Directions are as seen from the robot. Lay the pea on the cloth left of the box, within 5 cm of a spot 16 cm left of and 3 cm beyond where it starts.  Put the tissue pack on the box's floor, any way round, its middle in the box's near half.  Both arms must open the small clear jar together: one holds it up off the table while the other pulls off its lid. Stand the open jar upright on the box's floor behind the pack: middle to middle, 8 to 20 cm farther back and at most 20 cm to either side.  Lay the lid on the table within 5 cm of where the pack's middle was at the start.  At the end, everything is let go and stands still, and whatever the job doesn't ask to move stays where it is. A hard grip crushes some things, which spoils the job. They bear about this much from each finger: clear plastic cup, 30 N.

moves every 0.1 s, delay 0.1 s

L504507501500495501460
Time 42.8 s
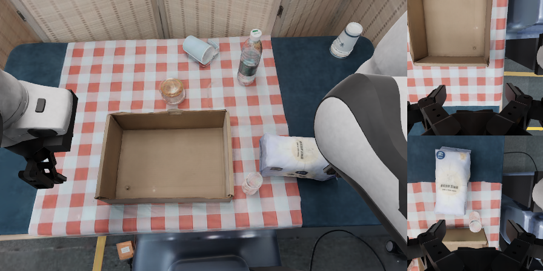C566 R562623297499600496501496400085e564535182 L434622295499600499505499400085e440536178

L508515503500490503460
L517532506500478506460
L525549509500469508460
L530562510500462510466
L532568510499459510476
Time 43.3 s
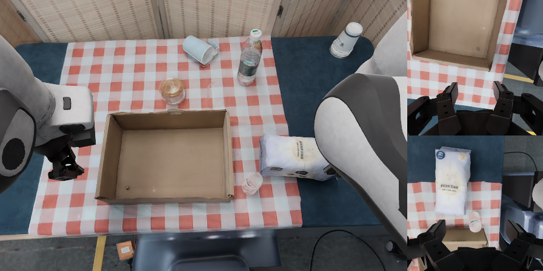C566 R562623297499600496501496400085e564535182 L439628297493600499525501403047e443534182

L531568511499457510486
L531567512500457509495
L528572511500458508500
L524576510500460508500
L511580506499470506500
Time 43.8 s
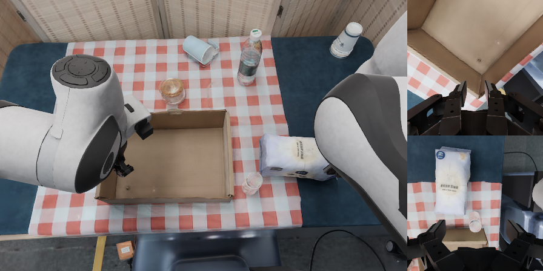C566 R562623297499600496501496400085e564535182 L450652299481598492570508429028e449529202

L501582502499479504500
L492580497498487501500
L487577492499492499500
L488567490499495498500
L490557488499497498500
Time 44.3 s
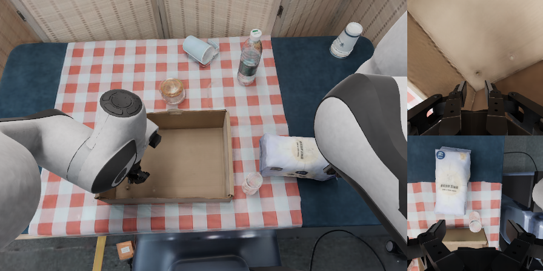C566 R562623297499600496501496400085e564535182 L448678299477597488583513445028e444529230

L494542491499498498500
L497530494
L500518497
L501510500
L502506502
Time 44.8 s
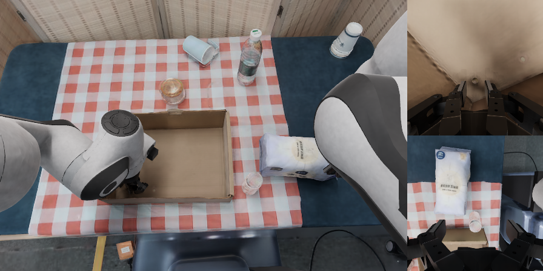C566 R562623297499600496501496400085e564535182 L446690295478597485583510446028e438533244

L502504503
L502504502
L501504501
L501504500
L500503500
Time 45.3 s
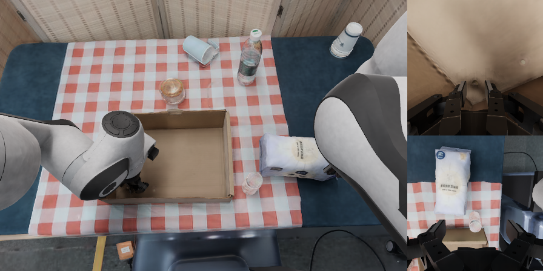C566 R562623297499600496501496400085e564535182 L446691296479597486584511447028e437534245

hold
hold
hold
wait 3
L499502500
L497504501
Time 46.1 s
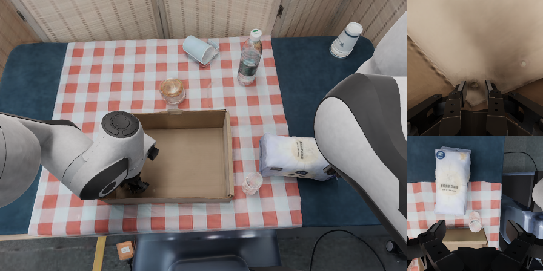C566 R562623297499600496501496400085e564535182 L446692296479597486584511447028e437534246

L498505501
L499506500
L500505500
L501504500
L501502500
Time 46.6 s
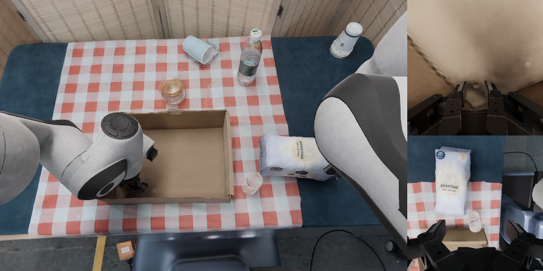C566 R562623297499600496501496400085e564535182 L445693296479597486584511447028e436535247

hold
hold
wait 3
L502502501501499500472
L502502501501499500472
L501502501501499500476
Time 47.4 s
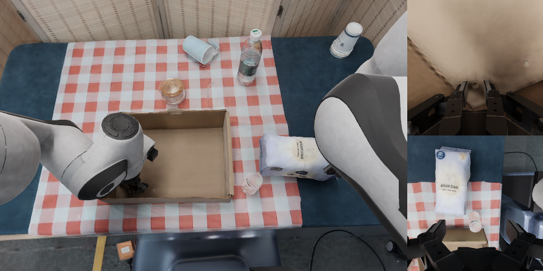C566 R562623297499600496501496400085e564535182 L446693295479597487584511446019e436535247

L498500501500499500485
L498499501500499500491
L499498500500500500491
L501489501500500500491
L503481502
L508458504
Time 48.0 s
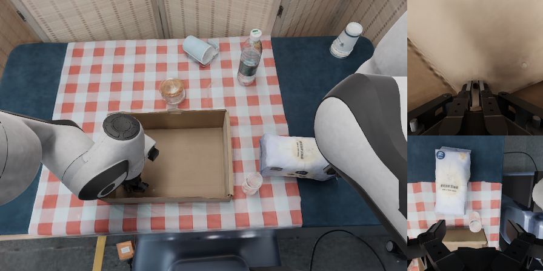C566 R562623297499600496501496400085e564535182 L446693296479597487585511448009e437534246

L511436505
L509416506500503502491
L508404505501504503491
L488409502501516500491
L471419498501528496491
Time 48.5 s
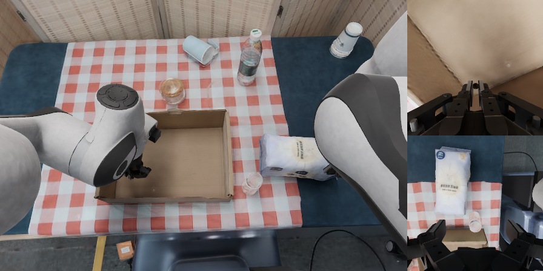C566 R562623297499600496501496400085e564535182 L451673302481597487585510448009e444529230

L445445492500540492491
L429469487499546489491
L421488482498551487491
L422498482498554485491
L426510486500554485491
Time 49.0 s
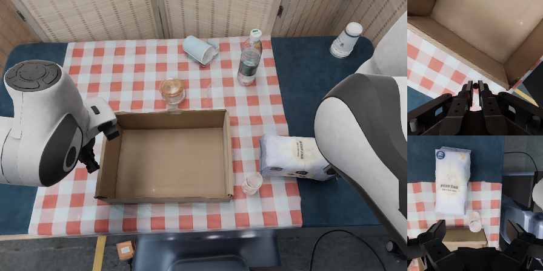C566 R562623297499600496501496400085e564535182 L428656304485599495553504415009e445528210

L428519490501554485491
L448543492501543488491
L467566495501531491491e473503566
L489580496500519494491
L504584498498511496491
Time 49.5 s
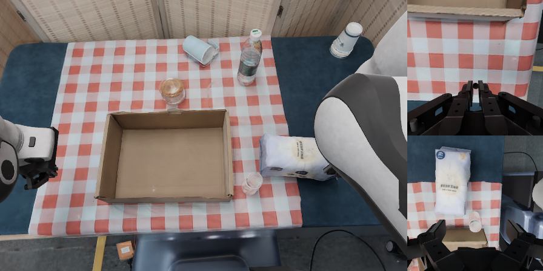C566 R562623297499600496501496400085e564535182 L403666300497600502507502400009e436528217

L510574500498507498491
L510561502499505498491
L507542504500504499491
L505528506500504499491
L504514506501503499491
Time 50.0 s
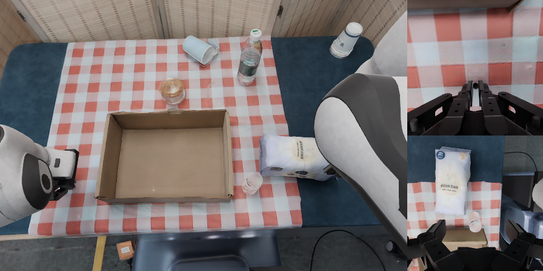C566 R562623297499600496501496400085e564535182 L404691298499600499502499400009e429533243

L504504506501503499491
L504499504501503499491
L504497503501502499491
L504497502501502498491
L504497502501502498491
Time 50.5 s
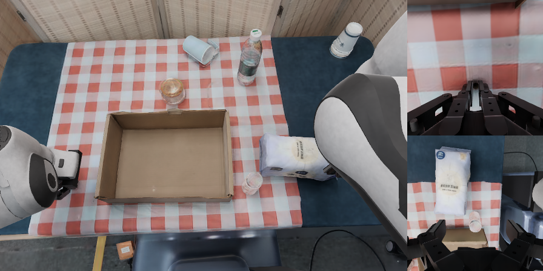C566 R562623297499600496501496400085e564535182 L404694299499600499501499400009e428536248

L504498501
L503498500
L501498500
L500498499
L499498499
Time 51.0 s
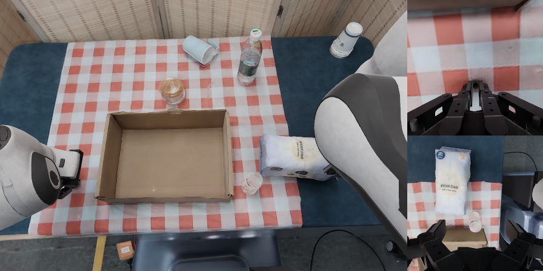C566 R562623297499600496501496400085e564535182 L405694300500600500499500400009e428536248

L500498499
L500498500
L501498500
L501498500
L501498499
L501498499
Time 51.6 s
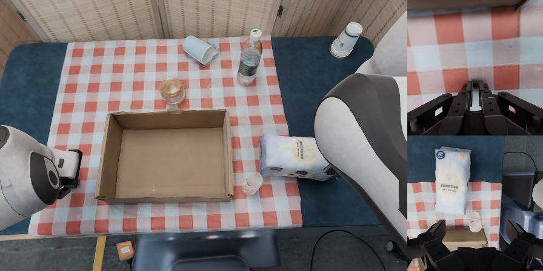C566 R562623297499600496501496400085e564535182 L405694300500600500499500400009e428536248

L501499498
L501500498
L501500497
L501500497
L501500497
L501500498
hold
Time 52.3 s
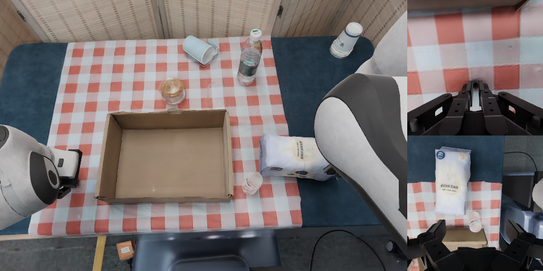C566 R562623297499600496501496400085e564535182 L405693300500600500499500400009e428535247

hold
hold
hold
R500500500500500500465 L500499500500500501540
R500500500500500500465 L500498500500500501540
R500500500500500500468 L500488500500500501539
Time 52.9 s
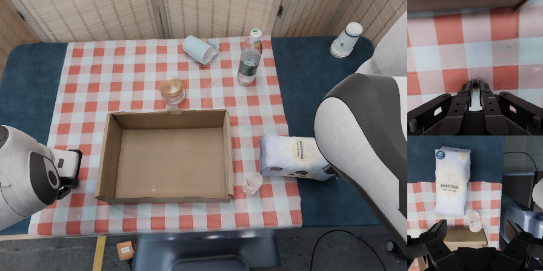C566 R562623297499600496501496400077e564535182 L405693300500600500499500400016e429535246

R500500500500500500478 L500478500500500500530
R500500500500500500487 L501453500500500500521
L501431500500500501512
R505503501 L503414500
R509506503500501501500 L504405500
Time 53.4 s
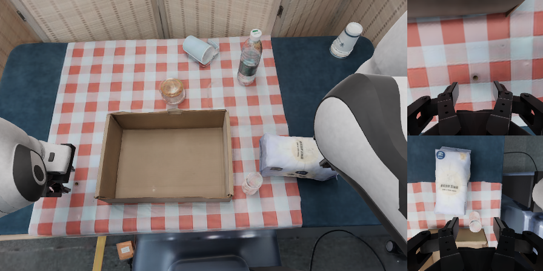C566 R562623297499600496501496400050e564535182 L405682300502600498498498400050e431531234

R520513506501501502500 L522411500502499501500
R530520509501502503500 L538422501502499500500
R538527511501502503500 L561449504
R541531512501501503500 L577472507501500500500
R541532512500501503500 L587491508500500498500
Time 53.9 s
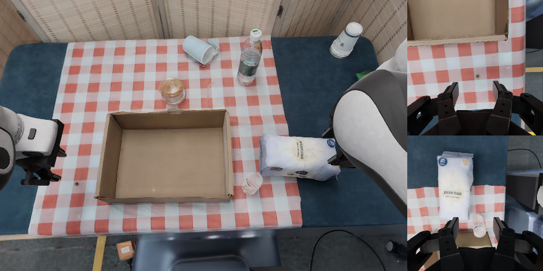C566 R569627299495600498498498400050e565534185 L416653301503600500497500400050e438528204

R540532513500501503500 L590502507
R540531513500501503500 L588505507499500497500
R541531513500501503500 L587505509
R541530513500501503500 L586505512499499497500
R541529514501501503500 L588506516499499497500
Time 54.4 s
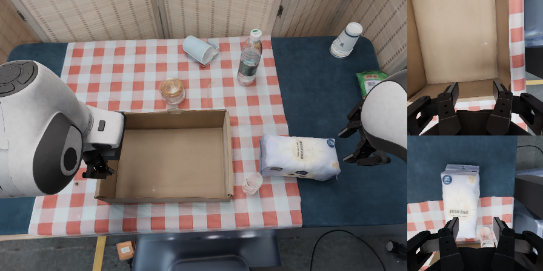C566 R583636303489599500494499400050e566531194 L450651303506600500494500400050e440528201

R540529516501501503500 L590506521500499497500
R539530516500501503500 L592507523500499496500
R537533516500501504500 L594508524500499496500
R536535516500501504500 L595509523499499496500
R530539515500501504500 L596510523499499496500
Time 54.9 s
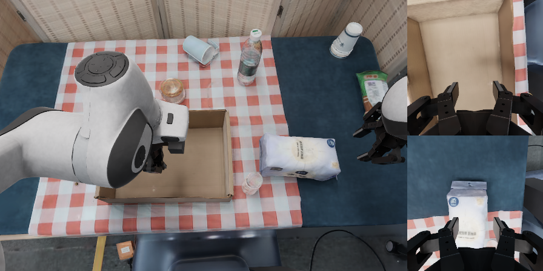C566 R597646307486599502492500400050e570528207 L481650306509600500492500400050e443528209

R525543513 L598511523499499495500
R516541510 L599511523499498495500
R510539508 L600512523499498495500
R505530507 L598515524499499495500
R503523506 L596518524499499496500
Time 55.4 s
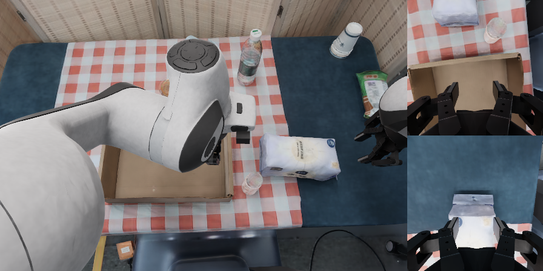C566 R604658310483599501490500400050e572528221 L514650310513599499491500400050e449529225

R502514506 L577530523499499497500
R501508506 L560541521499499497500
R501505506 L538543519
R501504505 L523540517
R501505505 L515528515
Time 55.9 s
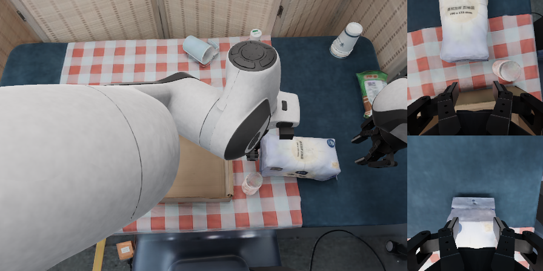C566 R604662310483599501491499400050e572528225 L535657313517599497489499401050e456534240

R500505504 L512517514502497500500
R501505504 L511510513503498500500
R501504503 L511507512503498499500
R501503502 L510507511502498499500
L510508510502498499500
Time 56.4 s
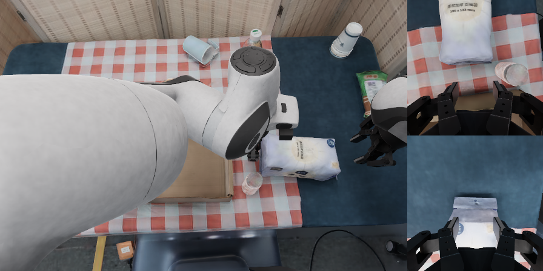C566 R604663311483599501491500400050e573528227 L536661314517599497490498401050e458536245

L508508509
L507508506
L504505504
L502502502
hold
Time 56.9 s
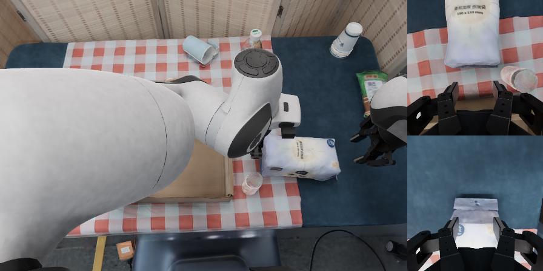C566 R604663311483599501491500400050e573529228 L539663317517598498491500400050e459538247

L499497500
L498497499
L498498498
L498498498
L498498498
L498498498
L498498498
L498498498
L498498498
L497498498
L497499498
L497500498
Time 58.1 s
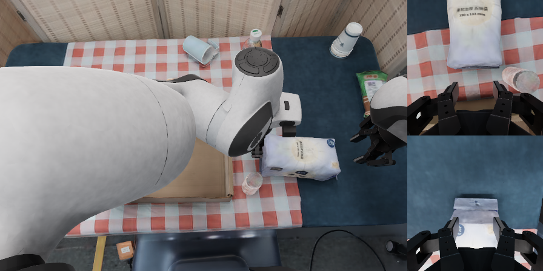C566 R604663311483599501491500400050e573529228 L539663317518598499491500400050e459538248

L497501498
L498501498
L498501499
hold
hold
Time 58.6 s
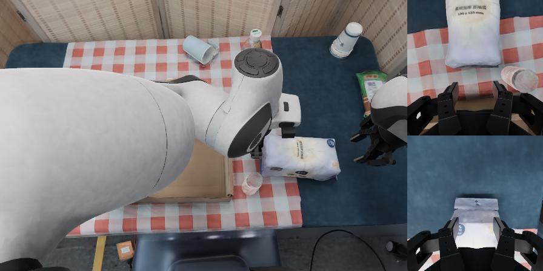C566 R604663311483599501491500400050e573529228 L538663317517598498491500400050e459538248

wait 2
R499510498 L500510500
R499520499 L500520500
R500534499 L501534500
R501546500 L504546501
R503543501 L506544502
R504541502498499498500 L508542502
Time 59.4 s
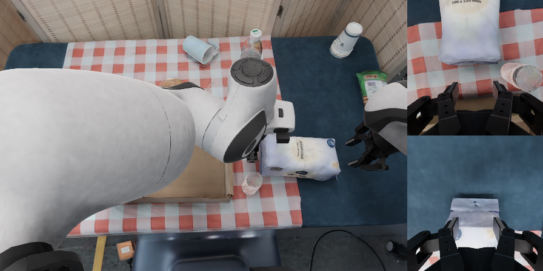C566 R603670310481598503490501401050e573529232 L536670316516599498491499400050e460539250

R504537504498499498500 L509538503
R497527506 L515528504
R491520507 L521520503
R485513509 L528513503
R481509510 L533508504
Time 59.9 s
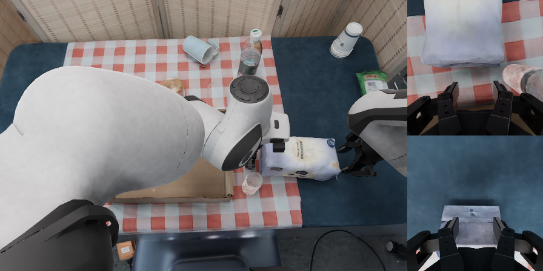C566 R601679309481598502490500400050e573532241 L537679314516599497491499400050e463543255

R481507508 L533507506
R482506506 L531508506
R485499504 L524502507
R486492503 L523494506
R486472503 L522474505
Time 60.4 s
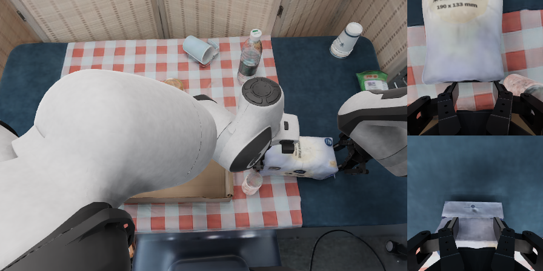C566 R598679311482598503491501400050e572531241 L542679314516599499491500400050e465544255

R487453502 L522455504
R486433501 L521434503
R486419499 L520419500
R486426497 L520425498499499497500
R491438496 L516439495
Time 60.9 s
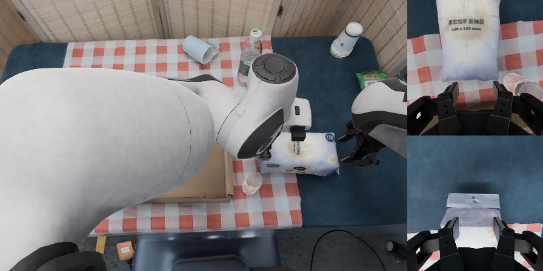C566 R596663313483598502491501400050e572529227 L545663317515599500491501400050e463539249

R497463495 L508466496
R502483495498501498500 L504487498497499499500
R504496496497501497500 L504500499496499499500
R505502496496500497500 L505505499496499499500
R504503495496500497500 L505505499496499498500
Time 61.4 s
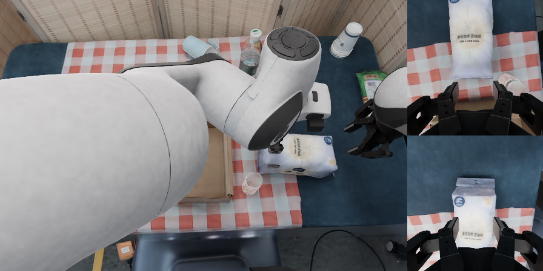C566 R594650313480598505492503400050e571528213 L546650316515599501491503400050e460535242

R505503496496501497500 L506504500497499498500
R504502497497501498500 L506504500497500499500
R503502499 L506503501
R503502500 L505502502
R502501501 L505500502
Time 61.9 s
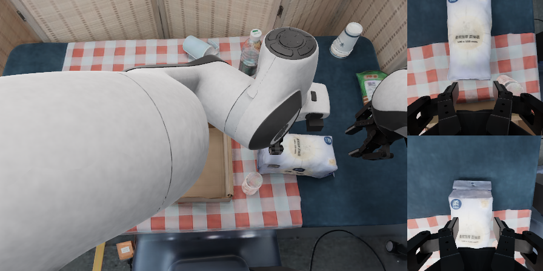C566 R594650311483598502491501400050e571528213 L547651315516599499492500400050e460536243

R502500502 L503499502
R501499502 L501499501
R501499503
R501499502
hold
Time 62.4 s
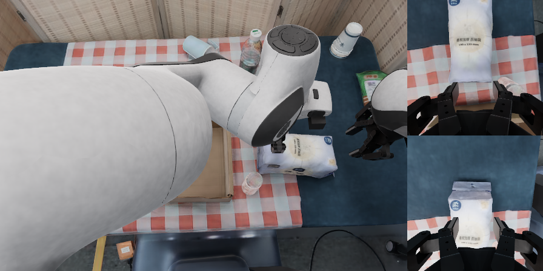C566 R595650311483599502491500400050e571528214 L548651316517599498492499400050e460536244

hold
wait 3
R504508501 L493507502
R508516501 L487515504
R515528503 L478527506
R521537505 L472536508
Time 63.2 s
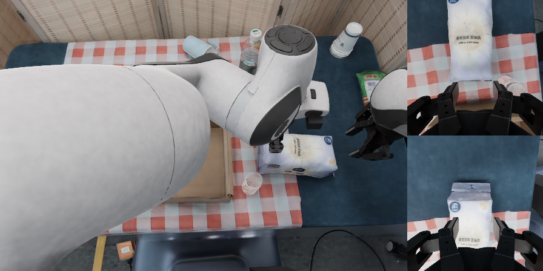C566 R596652311483599501491499400050e571528216 L546652316516599497491499400050e460537245

R519534506 L477532508
R516538506 L482536507
R512541507 L486539506503500498500
R509534507 L491533504503500498500
R506537506 L495538502503500498500
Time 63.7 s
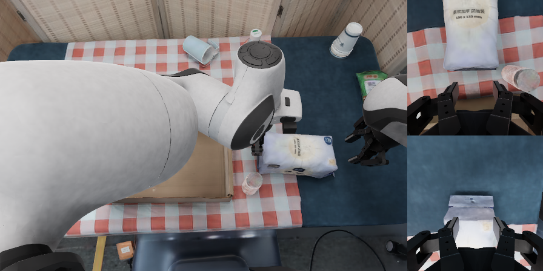C566 R601665311483598500490498400050e572529229 L538664318516599496491497400050e460539250

R504540507 L498542502503500499500
R502534507 L500535502503500499500
R502531506 L500533502503501500500
R502528506 L501530503504501500500
R496520508 L507522502504501500500
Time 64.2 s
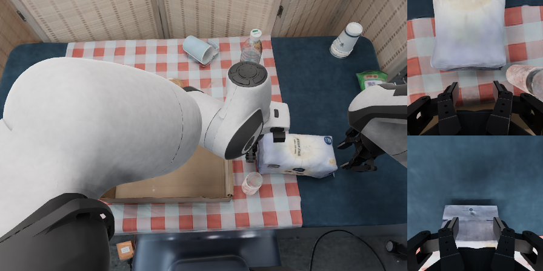C566 R601677311482598500490498400050e572531241 L537677318517598495492496400050e462543256

R490514508 L514515502504501500500
R484508508503500499500 L521508501504501500500
R479503508503500499500 L526504503505501500500
R479501507503500498500 L527503503505500500500
R477501505503501499500 L527503503504499500500
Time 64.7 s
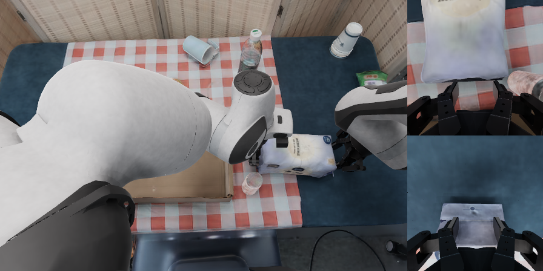C566 R598681313482598500492498400050e571533246 L541681317517598494490496401050e465546258

R478498503 L526500502504498500500
R479495501 L524497501503499500500
R479488501 L524489500503499500500
R479480500 L524482499503499499500
R479476500 L523478499503499499500
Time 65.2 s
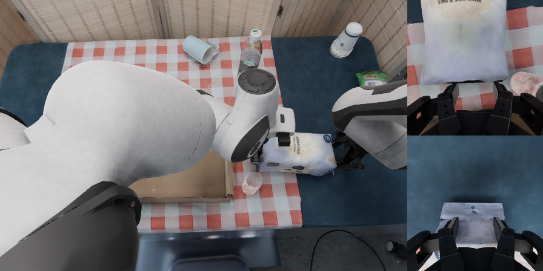C566 R597681314484599501491499400050e571533245 L541681318516599495490497401050e466546258

R478473499 L522475498503499499500
R476478497 L521477495503499499500
R476483496 L520482494503499499500
R476488495 L520486493503499499500
R476491494 L520489492
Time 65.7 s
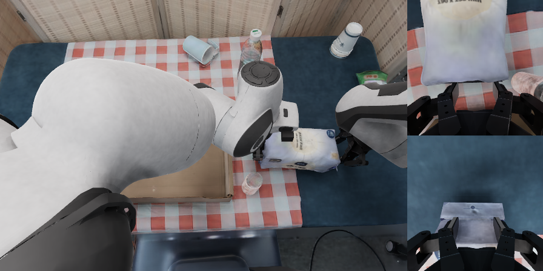C566 R598676315485599502490500400050e571531241 L542677320516599496490497401050e465545257

R476492495 L520490492
R476492495 L520490492
R476492495 L520490492503499499500
R476492495 L520490492503499499500
R475486495 L519485492503499499500
R475480495 L519479492503499499500
R473464495 L517463492503499499500
R471450495501499503500 L515448492503499499500
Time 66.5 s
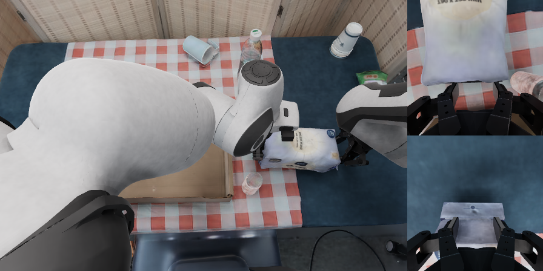C566 R598675315485599501490500400050e571531238 L542676319515599496490497401050e465544256

R468434494501499503500 L512431492503498498500
R465423494502499503500 L510419491503498497500
R452424492502499504500 L497420488503498497500
R439429491502499504500 L484425486503498497500
R422449488502498503500 L466445483502498496500
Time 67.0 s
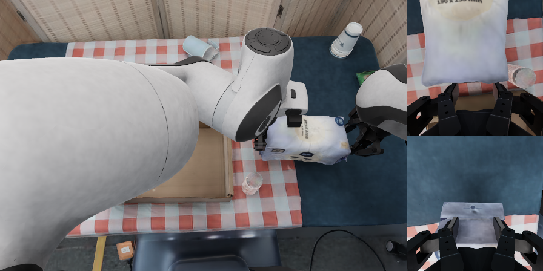C566 R594654315486599501490499400050e571528221 L538655320514599496491497400050e459537245

R410467486501497503500 L454464479502498496500
R403485484501497503500 L446481477502498496500
R399495482501497503500 L443490476503498497500
R399499482501497504500 L443492476503498497500
R400499483502498505500 L444491477504498497500
